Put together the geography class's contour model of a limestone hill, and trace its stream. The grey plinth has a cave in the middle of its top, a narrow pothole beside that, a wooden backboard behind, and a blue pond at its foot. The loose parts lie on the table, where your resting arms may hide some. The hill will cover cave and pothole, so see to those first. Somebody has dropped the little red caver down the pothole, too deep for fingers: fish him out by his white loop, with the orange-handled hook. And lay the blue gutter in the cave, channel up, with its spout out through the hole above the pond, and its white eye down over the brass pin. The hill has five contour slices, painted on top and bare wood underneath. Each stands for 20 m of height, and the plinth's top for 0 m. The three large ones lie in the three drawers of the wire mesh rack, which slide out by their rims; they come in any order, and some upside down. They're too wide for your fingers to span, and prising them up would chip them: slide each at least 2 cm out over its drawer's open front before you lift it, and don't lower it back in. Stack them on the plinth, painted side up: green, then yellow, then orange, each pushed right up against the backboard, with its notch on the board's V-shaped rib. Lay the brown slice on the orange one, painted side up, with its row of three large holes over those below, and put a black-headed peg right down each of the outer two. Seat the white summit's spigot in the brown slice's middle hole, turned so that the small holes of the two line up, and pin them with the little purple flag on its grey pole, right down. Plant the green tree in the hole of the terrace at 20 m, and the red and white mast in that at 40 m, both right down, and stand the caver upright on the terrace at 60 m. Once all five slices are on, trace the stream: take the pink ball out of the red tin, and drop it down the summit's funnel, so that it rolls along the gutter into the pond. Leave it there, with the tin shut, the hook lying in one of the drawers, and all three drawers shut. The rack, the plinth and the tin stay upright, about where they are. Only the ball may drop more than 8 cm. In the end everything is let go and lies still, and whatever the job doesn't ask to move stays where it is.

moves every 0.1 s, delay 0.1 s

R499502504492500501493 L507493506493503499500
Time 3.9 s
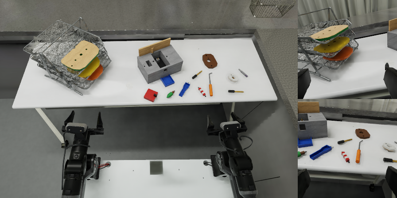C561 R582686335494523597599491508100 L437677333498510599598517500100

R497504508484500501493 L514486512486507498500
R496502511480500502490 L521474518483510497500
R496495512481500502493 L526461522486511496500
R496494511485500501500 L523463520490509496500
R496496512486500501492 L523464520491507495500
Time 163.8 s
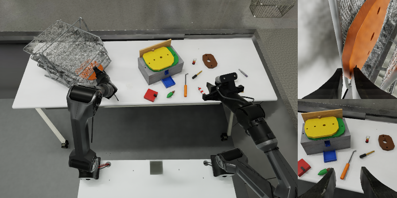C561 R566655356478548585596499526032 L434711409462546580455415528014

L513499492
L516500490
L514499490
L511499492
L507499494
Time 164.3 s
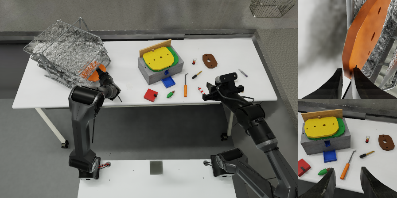C561 R566655356478548585596499526032 L439711407463547580453416528014

L505500494
L506500494
L507499494
L507500494
L506500494
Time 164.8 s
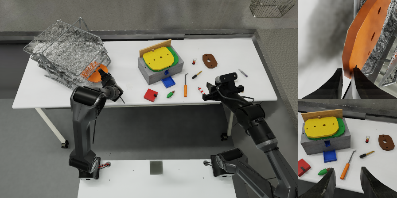C561 R566655356478548585596499526032 L442711405463547580453416528014

L503500495
L501500497
L500499497
L500500498
L500500498
hold
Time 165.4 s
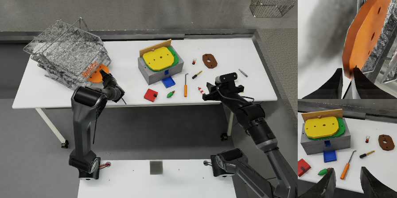C561 R566655356478548585596499526032 L444711404463547580454416528014

hold
hold
hold
hold
L499499500501500500516
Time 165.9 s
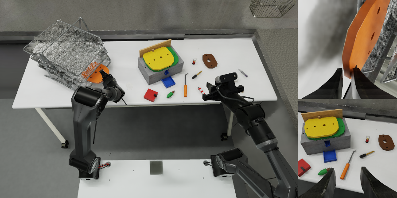C561 R566655356478548585596499526032 L444711404462547580454415528014

L499499500501500500516
L499499501500500500509
hold
L500499502
hold
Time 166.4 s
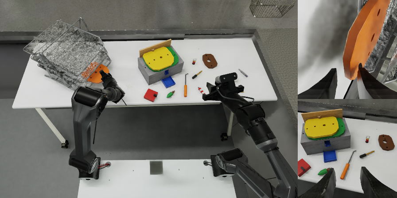C561 R566655356478548585596499526032 L444711404462546580455415528029

L492500501501500500508
L484501501501500500508
L483504505500500499505
L486507508
L494505507500500501500
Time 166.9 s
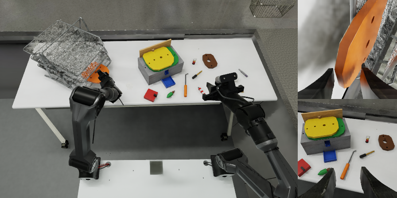C561 R566655356478548585596499526032 L439711405462545581455415527037

L499503505502501504500
L502498503504500506494
L502493503505500507494
L502492501506500507493
L502491501506500508500
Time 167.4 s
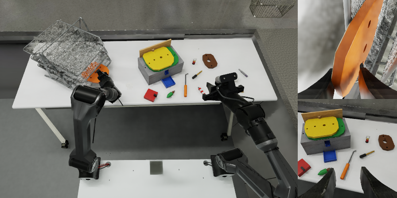C561 R566655356478548585596499526032 L438711406459541582460412524031

L501490501506500509494
L500491499506499509500
L500491499506499510494
L499491499506500510500
L499490498505500510495
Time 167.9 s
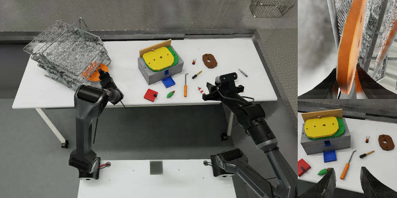C561 R566655356478548585596499526032 L438708407456530584469406518022

L499490498506500510500
L500493499504499507486
L500496499503499505487
L500497499502500503494
L501499499501500502494
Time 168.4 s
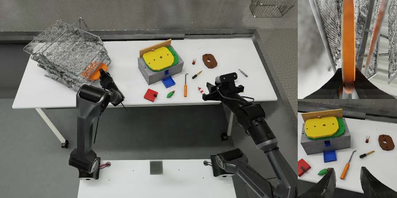C561 R566655356478548585596499526032 L438705407454522586478403513012

L501499499501500501494
hold
hold
hold
hold
hold
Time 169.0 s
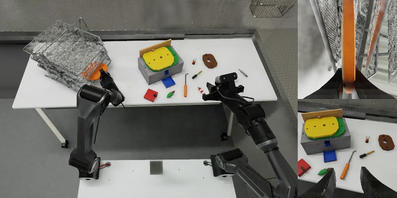C561 R566655356478548585596499526032 L438705406453522586479403513012

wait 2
L499496500
L499492500
L499490500
L499487500
L508489495
L516492490499499498490
L523494486498499497490
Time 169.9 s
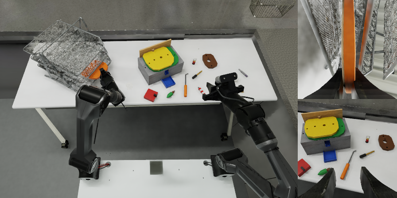C561 R566655356478548585596499526032 L440702406454521586479403513012

L524493484498499496490
L524493483497499496490
L524495483497499496490
L526496482497499496490
L527497482496499496490
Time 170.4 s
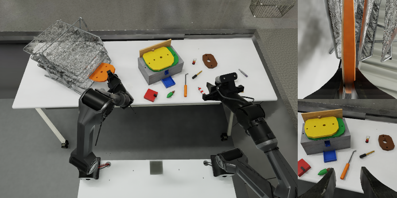C561 R566655356478548585596499526032 L451700399455525586475404514012

L528491482497501496490
L528485483499502496490
L529468486502506496490
L529454488504509496490
L532447491506512497490
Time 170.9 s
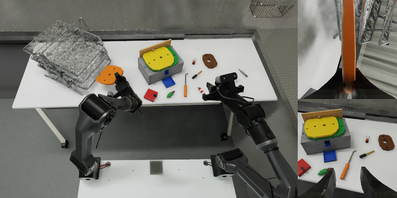C561 R566655356478548585596499526032 L463693392459527587470406515012

L537449493505515498490
L547456497504517500490
L555459502504518501490
L556468507503517502490
L554476509502516503490
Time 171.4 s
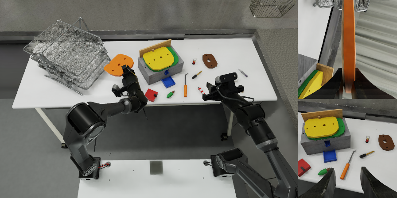C561 R566655356478548585596499526032 L478673390475519595471405512012

L551482510502515504490
L552487512501515505490
L554490513501515506490
L555490514502515506490
L556494515502514507490
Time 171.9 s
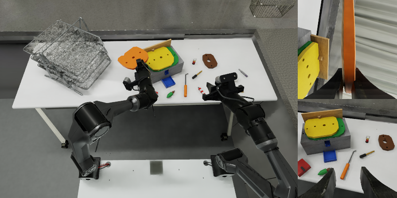C561 R566655356478548585596499526032 L495667394487516598476404513012

L556497517502514507490
L555499517502513507490
L553502518502513507490
L552504519502512506490
L550504519503512506490
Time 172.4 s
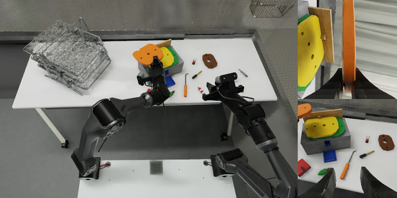C561 R566655356478548585596499526032 L512670401495515599485402514012

L549506519503511505490
L546506518503511505490
L543504516503510504490
L535497512503509503490
L525489506503508501490
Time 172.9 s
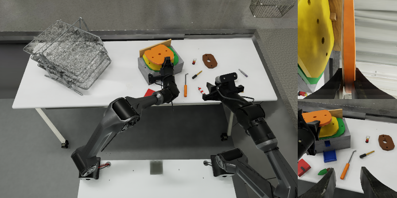C561 R566655356478548585596499526032 L526680408499515599493401515012

L518483503503508500490
L514479501503507499490
L514479501503507499490
L514479501503507499490
L513479501503507499490
L511482500503506499490
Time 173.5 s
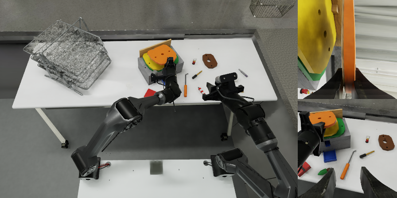C561 R566655356478548585596499526032 L529681410502514599495401514012

L506485500502504499490
L502497501
L500508501
L499516501
L498517501
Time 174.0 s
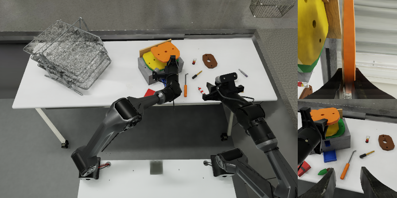C561 R566655356478548585596499526032 L532678410508511599494401512012

L497520501
L496520501
L495519501
L495519501
L494518500
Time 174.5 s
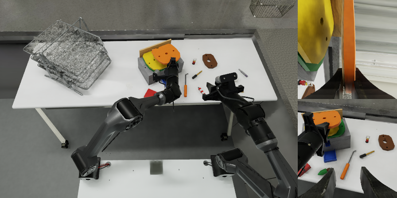C561 R566655356478548585596499526032 L533681410509511599494401512012

L494518501
L493516501500497500490
L493513501500497500490
L492509500500497500490
L492508500500497501490
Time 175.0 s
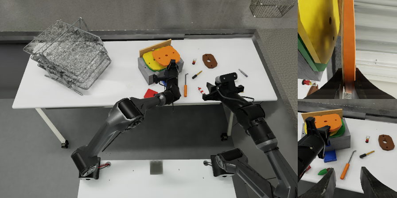C561 R566655356478548585596499526032 L533685410509512599494401512012

L492507500500497501490
L492507500500497501490
L494506500
L496505501
L498503501
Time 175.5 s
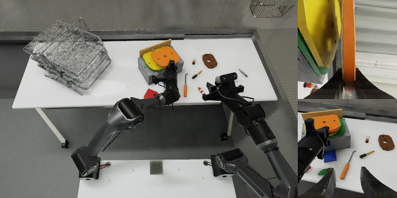C561 R566655356478548585596499526032 L532686410507511599494401512012

L498501500
hold
hold
hold
hold
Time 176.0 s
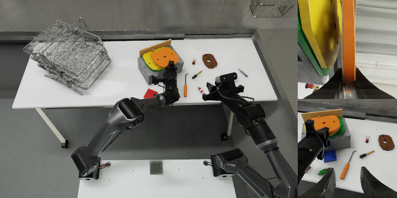C561 R566655356478548585596499526032 L531687410507512599495401512012

L498501500500501499490
L496504500500502498490
L497503500
hold
L500496501
L501495500
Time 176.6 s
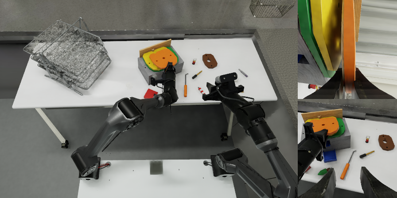C561 R566655356478548585596499526032 L530689409508512599494401513012

L501496500
L501497500
L501502500
L501506500
L501508500499501501506
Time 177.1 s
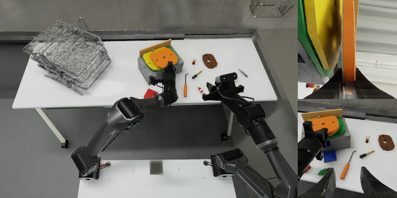C561 R566655356478548585596499526032 L530688409509511599493401512012

L501509500
L501510500499500501514
L501511500
L501512500499500501506
L500513500
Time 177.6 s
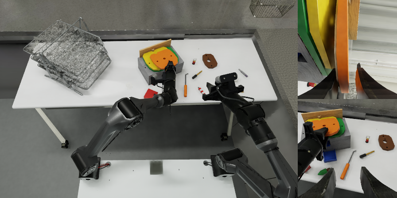C561 R566655356478548585596499526032 L531689409510511599494401512025

L500512499499500500507
L500513499499499500507
L500513499
L499511500
L499509500
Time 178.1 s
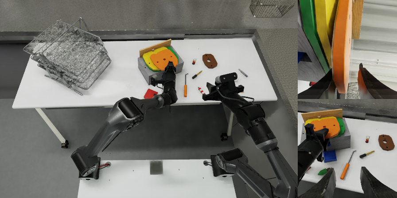C561 R566655356478548585596499526032 L531691409510512599494401512031

L498507500
L498507500
L499507500
L499506500
L499503500
hold
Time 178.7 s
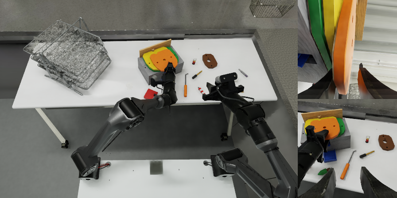C561 R566655356478548585596499526032 L530692409509512599494401512031

hold
hold
L504501493
L507501486
L511502480
L513503476
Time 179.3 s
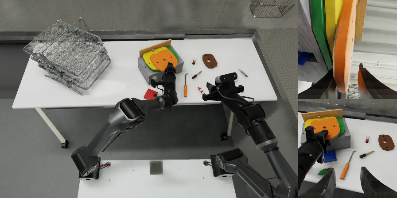C561 R566655356478548585596499526032 L531692408508512599493401512031

L509499483
L504495490
L500491496
L499489498
L497493504
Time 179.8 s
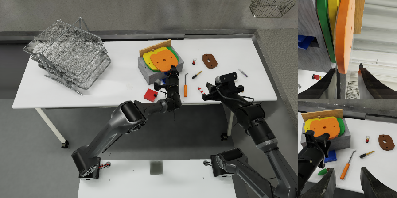C561 R566655356478548585596499526032 L534691403508511599492401512031

L495497509
L494499512
L494499513
L494498514
L496498514
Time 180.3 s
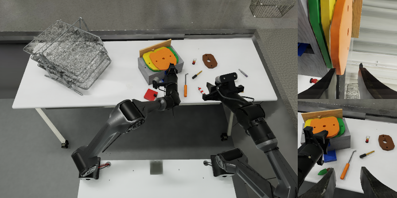C561 R566655356478548585596499526032 L532690406507512599492401512031

L496499513
L496500513
L497501512
L498502511
L498503510
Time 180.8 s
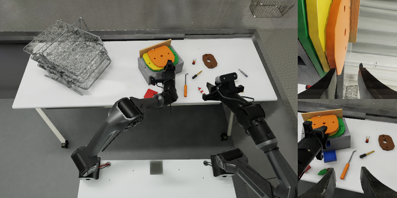C561 R566655356478548585596499526032 L530689410508511599492401512031

L498503509
L497503508
L496503508
L495503508
L495503508
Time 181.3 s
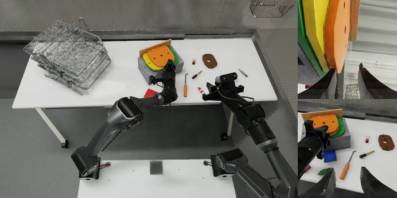C561 R566655356478548585596499526032 L530689411509512599493401512031

L498503501
L500502496
L502502493
L502502493
L503502491
L503502489
L505503487
L507502485
L507501485
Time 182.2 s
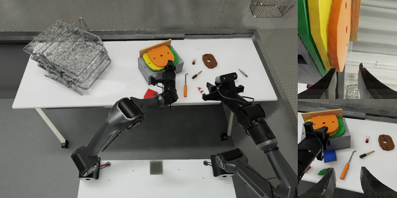C561 R566655356478548585596499526032 L530689410508511599493401512031

L506500487
L504499490
L503499492
L503499493
L503499494
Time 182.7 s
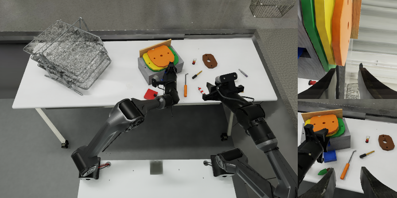C561 R566655356478548585596499526032 L532689407508511599493401512031

L503499494
L502500495
L501500497
hold
hold
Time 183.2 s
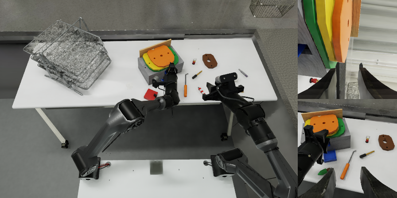C561 R566655356478548585596499526032 L532689406509512599494401513031

hold
R516500499500506500500 L502502498498506503500
R531499498500512500500 L505505496497512506500
R531501498500513500500 L506505497497513506500
R533501496500514500500 L508506498496515506500
R539502496500516500500 L507506498496516506500
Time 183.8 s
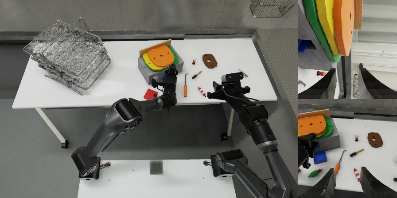C561 R574654357487548587599499515032 L534690404519516597501401516031

R534503496499514500500 L506506499496513505500
R535503495499514500500 L507506498496514506505
R538502495499516500500 L507507497495515507505
R532502495499513500500 L505506497495512506500
R534502495500514500500 L505507497495512506500
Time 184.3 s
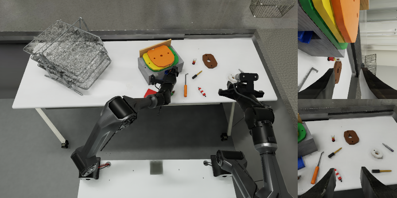C561 R589654356507548587600499493032 L537693402537524590514403520035

R538502495500516500500 L506508496495514507500
R532502496500513500500 L504507498495511506500
R533501497500514500500 L504507497495511507500
R538500497501516500500 L504507497495512508500
R532500499501514500500 L503506498496510506500
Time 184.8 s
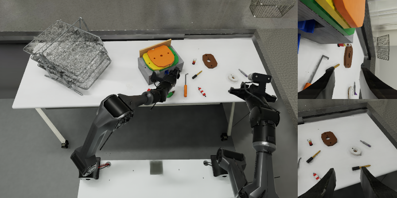C561 R603654354525548584596498473032 L540695399550534580529407522035

R520499500501508500500 L504506498496511508505
R509498501501503500500 L506506497495512510505
R504498501 L508506496495513513500
R502497501 L509504496496513514500
R502497501 L509504496498512515500
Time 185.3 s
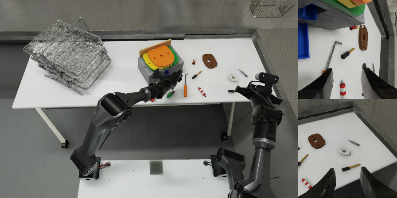C561 R609655353532548582593499464032 L543700395558549565550415519039

R502497501 L509506495498511516500
R501498501 L509509495499510517505
L509511495499509518505
L510512493501508519500
L510512492501507519500
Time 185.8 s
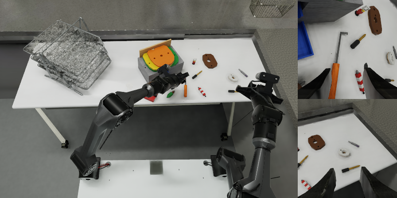C561 R610654354532547582593499464032 L546702392554563556573432506044

L509512492502505519500
L508512492503504520500
L508512492505502520500
L507511492506501521500
L505511493507500521500
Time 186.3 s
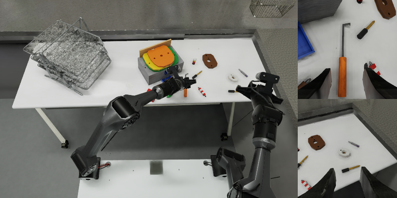C561 R610654354532547582593499464032 L550705389540573556590457492044

L503511494507499521500
L499509496505497514500
L497508497505496513500
L497507498506495513500
L497506499507494513500
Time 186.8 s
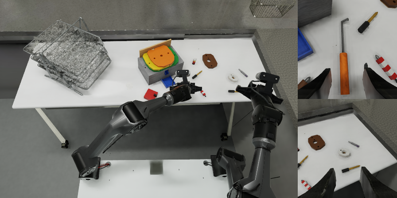C561 R610654354532547582593499464032 L554708386526573563597479485044

L496506498508494513500
L495506498509493514500
L494505498510493514500
L491503500507493510500
L489501502504493506500
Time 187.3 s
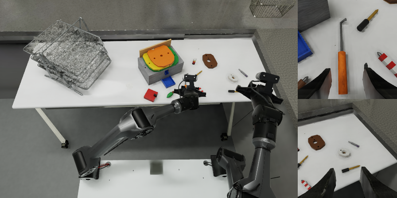C561 R610654354532547582593499464032 L557710384515568571599496483044

L487499505502493504500
L487498505501493503500
L486498505501494503500
L486499505501494504500
L488499504500495503500
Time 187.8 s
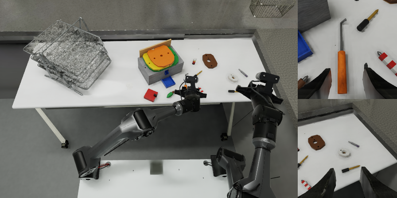C561 R610654354532547582593499464032 L557710384513567573599498484044

L491499503500496502500
L495500502
L498500501
hold
hold
